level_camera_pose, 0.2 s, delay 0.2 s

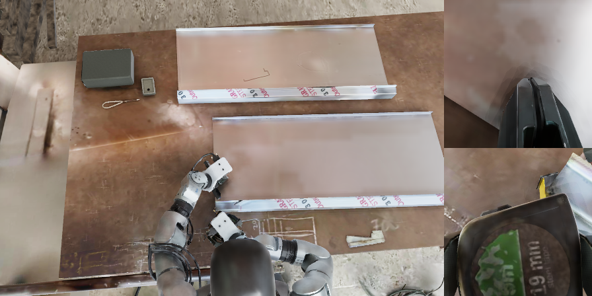R -7 1090 186, -47 69 54, 75 0 66, 72. L 16 1114 345, 59 74 32, 52 -5 -85, 0. Camera 1126, 0 93 38, 100 0 0
R498772296453569554575500566072 L504778336559574532552495415000

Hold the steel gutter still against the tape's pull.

R500773298454570555575498566031 L501784332555579528555492417000
